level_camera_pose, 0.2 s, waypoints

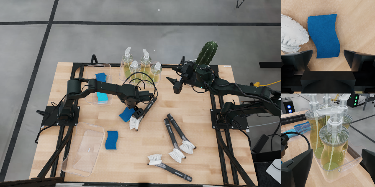R 171 814 475, -81 33 49, 51 0 86, 62. L -50 1013 345, 0 100 1, -64 -1 77, 79. Camera 1039, 1 92 40, 100 -1 0
R543703369419533549551500586062 L488753336500600501436499577079

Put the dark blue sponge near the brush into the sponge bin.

R543703369420534549552499586062 L488756336500600501436499577080
